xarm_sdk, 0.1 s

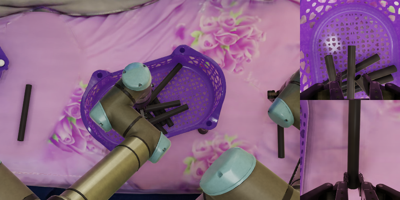R 530 -443 71, 0 0 -100, -2 100 0, 19. L 473 33 106, 0 0 -100, 96 29 0, 42. Camera 150 -24 1433, 25 2 -97, 7 -100 0
right.set_servo_cartesian([529.7, -443.5, 71.4, -180.0, -0.2, -178.9])
right.set_gripper_position(185)
left.set_servo_cartesian([472.5, 33.2, 106.5, -180.0, 0.3, 106.7])
left.set_gripper_position(412)

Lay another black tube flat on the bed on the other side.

right.set_servo_cartesian([528.6, -443.5, 66.2, -180.4, 0.1, -180.3])
right.set_gripper_position(2)
left.set_servo_cartesian([472.7, 33.4, 101.2, -180.2, 0.2, 106.3])
left.set_gripper_position(405)
